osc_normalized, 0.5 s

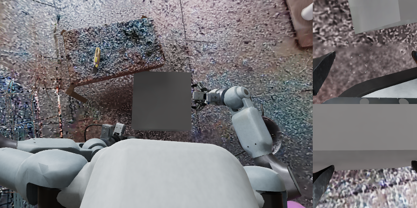R 357 -150 135, 17 54 -83, 97 4 22, 101. L 129 150 150, 25 -32 -91, -14 -95 29, 101. Camera 109 14 1202, 18 1 -98, 7 -100 0

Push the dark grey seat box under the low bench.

[0.019, -0.021, -0.022, -0.036, 0.000, 0.003, -1.00, -0.006, 0.072, -0.011, 0.054, -0.013, 0.182, -1.00]
